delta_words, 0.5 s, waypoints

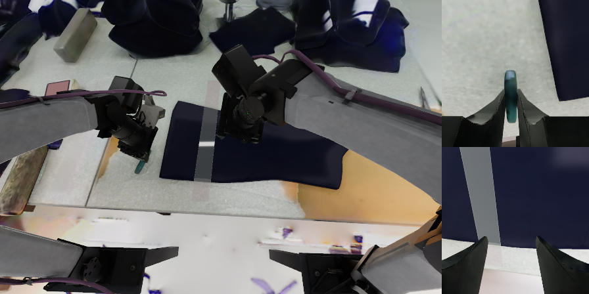R 26 445 247, -17 91 38, 97 22 -11, 54. L -242 536 227, 7 99 14, 93 -2 -37, 12. Camera 568, -1 90 44, 100 1 0

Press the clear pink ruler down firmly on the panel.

R right 37 up 43 near 12 tipaway 5 ccw 1 tipright 11 open 33 L left 8 down 19 near 10 tipnear 2 tipleft 2 close 12
